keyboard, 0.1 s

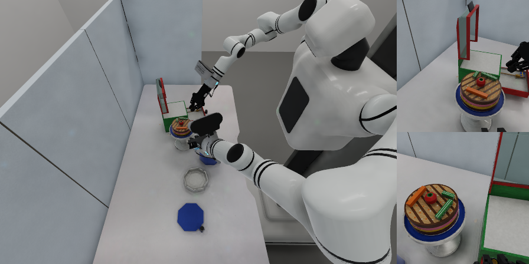R -30 602 646, -56 78 -28, -44 1 90, 13. L -15 555 423, -37 64 67, 87 0 49, 16. Camera 730, 0 77 64, 100 0 0

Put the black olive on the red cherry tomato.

R> a6 r13 s18 x13 L> x1
